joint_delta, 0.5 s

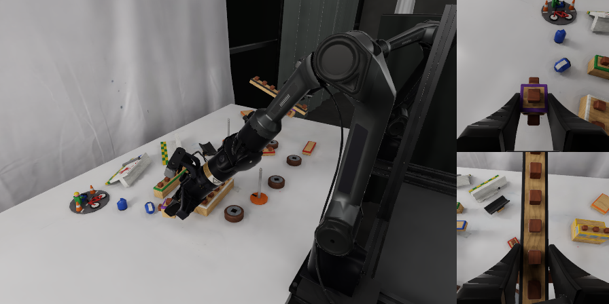R joints 42 70 -41 -55 32 75, 303 -161 217, 79 9 -60, 10 -99 -2, 31. L joints 3 93 -31 -63 -17 43, 348 363 84, 64 29 -71, 43 -90 2, 31. Camera -47 715 497, 50 -73 -47, -83 -56 0

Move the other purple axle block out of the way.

R500500500500500500469 L515534545626439346469
